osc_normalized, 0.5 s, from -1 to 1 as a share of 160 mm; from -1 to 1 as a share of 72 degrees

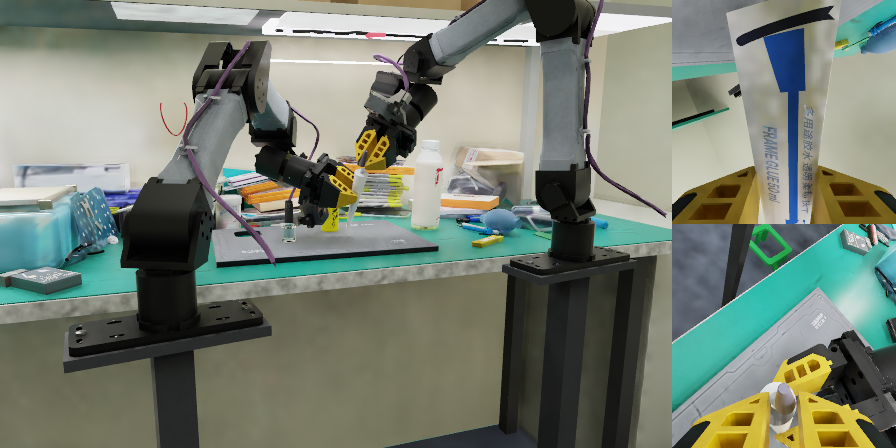R 256 -75 165, -15 76 -63, 77 49 41, 11. L 281 -65 103, -61 -73 -33, 64 -69 34, 24. Camera -582 382 238, 89 -42 -19, -43 -90 -1

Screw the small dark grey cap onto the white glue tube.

[0.003, 0.002, -0.004, -0.004, 0.001, 0.002, 0.85, 0.000, 0.000, 0.000, 0.000, 0.000, 0.000, 0.71]
